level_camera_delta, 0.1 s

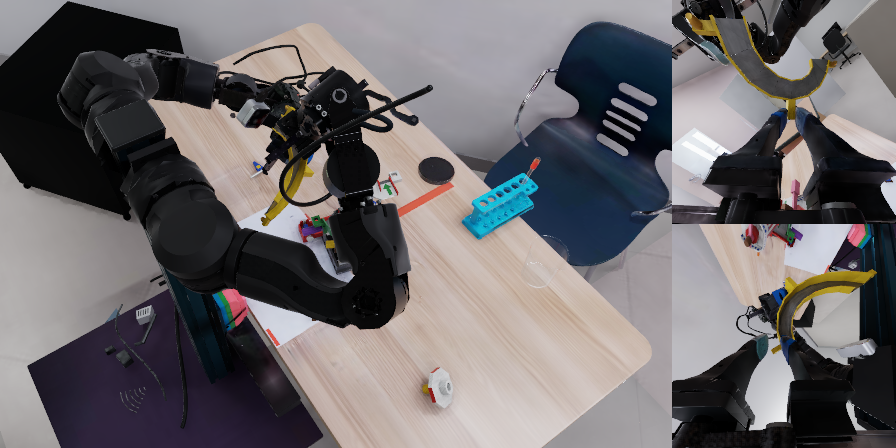R -35 641 608, -20 80 57, -75 24 -61, 15. L -48 746 633, 23 -23 -95, -59 74 -32, 10. Camera 1094, 1 82 57, 100 -1 0

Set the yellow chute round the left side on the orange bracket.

R499501500500500501499 L500500500500500500490
